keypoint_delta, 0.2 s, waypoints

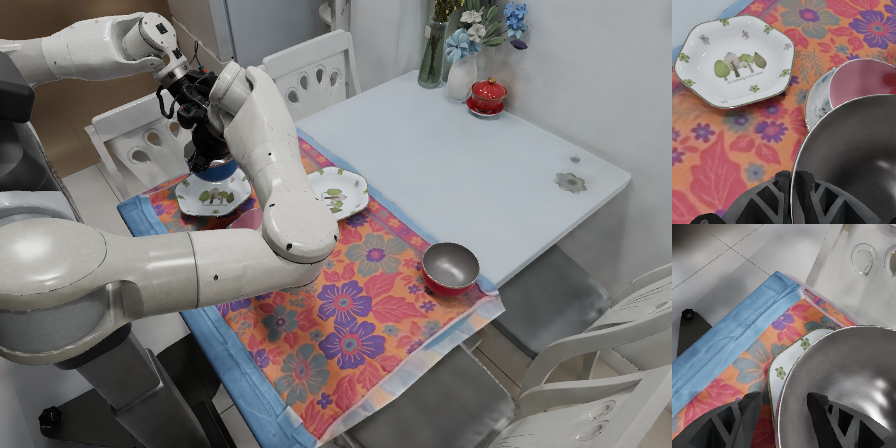R -295 618 732, -57 79 22, 23 -10 97, 30. L -256 628 842, 55 79 -28, -34 -10 -94, 4. Camera 832, 0 74 67, 100 0 0

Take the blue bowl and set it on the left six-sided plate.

R504486498500501496503500505 L500500500502500505498500496
